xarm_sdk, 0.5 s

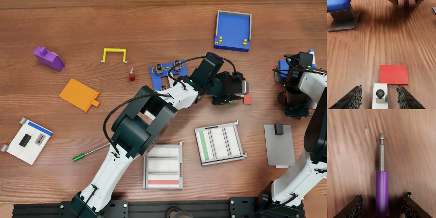R 306 -412 15, -10 -41 -91, -97 23 0, 36. L 369 -219 34, 1 -87 -49, -98 8 -16, 31. Camera 18 46 899, 33 -1 -95, -3 -100 0
right.set_servo_cartesian([306.0, -412.4, 14.7, -179.9, -25.1, -103.5])
right.set_gripper_position(338)
left.set_servo_cartesian([368.8, -218.9, 34.0, -162.2, -58.9, -109.8])
left.set_gripper_position(295)

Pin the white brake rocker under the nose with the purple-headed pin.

right.set_servo_cartesian([307.6, -413.7, 15.3, -179.6, -25.1, -103.6])
right.set_gripper_position(199)
left.set_servo_cartesian([369.2, -217.7, 31.5, -163.4, -58.8, -108.2])
left.set_gripper_position(160)
